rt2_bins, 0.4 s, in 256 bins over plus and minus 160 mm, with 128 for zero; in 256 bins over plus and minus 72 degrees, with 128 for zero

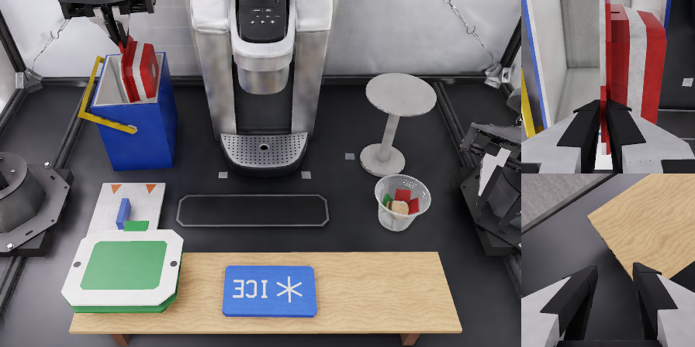R -149 -294 215, -57 40 -71, 57 82 1, 25. L 211 255 248, 2 -3 -100, 7 -100 3, 3. Camera -497 0 668, 68 1 -74, 0 -100 -1

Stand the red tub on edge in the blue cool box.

0 128 128 128 128 128 128 145 128 128 86 128 128 128 255
